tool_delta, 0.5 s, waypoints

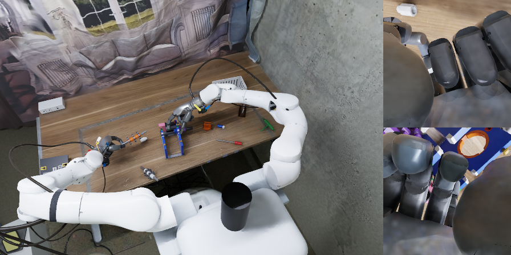R -71 1086 701, -14 68 -72, 60 -52 -61, 93, tips -64 -113 231, -64 -222 231, -8 -128 156, 13 -124 144, 20 -139 139. L -344 1109 633, 62 76 20, -67 39 63, 11, tips -48 161 221, -48 180 222, -16 144 139, 0 148 130, 17 150 127. Camera 1238, 0 83 55, 100 0 0

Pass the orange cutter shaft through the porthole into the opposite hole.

R500500500500500500502t500500500i500500500m500500500 L512472587524517533489t500500500i500500500
